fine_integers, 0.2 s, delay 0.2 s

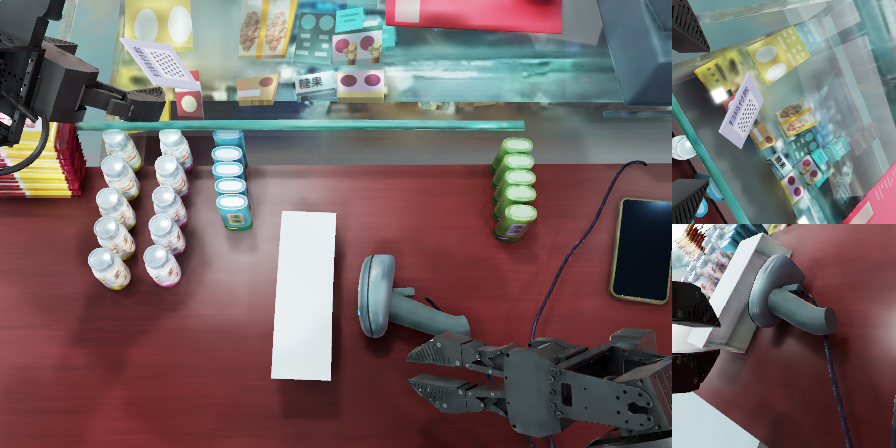R 273 -115 120, 23 68 -70, -91 -10 -40, 21. L 602 231 194, 57 -22 -79, -46 -88 -8, 108. Camera 149 2 868, 37 -3 -93, -1 -100 2
27301,-11505,12029,-18799,14366,3123,2121,60237,23053,19429,28122,-7286,9757,10757

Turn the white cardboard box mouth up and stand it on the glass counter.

26360,-6556,8630,-17077,15402,4820,2068,56861,22325,20252,28239,-3878,12109,6722
